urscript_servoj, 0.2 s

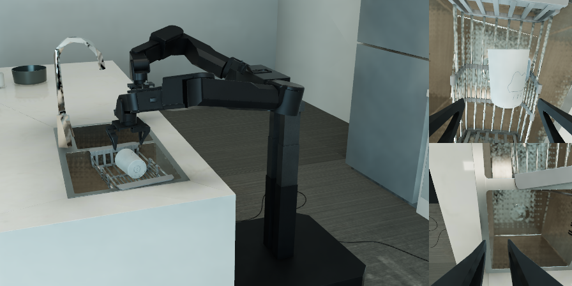R joints -118 43 119 -89 -101 50 74, 546 -217 138, 0 7 -100, 100 0 0, 29. L joints 102 -15 -113 63 102 -33 -66, 659 37 69, 4 -17 -98, -97 -22 0, 99. Torso joints 164. Base. Camera 959 1772 706, -32 -88 -34, -94 34 0
servoj([-2.0669, 0.7490, 2.0780, -1.5471, -1.7683, 0.8775, 1.2897]) # right
rq_move(181) # right
servoj([1.7827, -0.2652, -1.9701, 1.0964, 1.7803, -0.5782, -1.1483]) # left
rq_move(2) # left
set_torso([0.164])
set_base([0.000, 0.000, 0.0000])

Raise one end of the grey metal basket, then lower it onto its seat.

rq_move(180) # right
servoj([1.7762, -0.2607, -1.9701, 1.0986, 1.7712, -0.5647, -1.1361]) # left
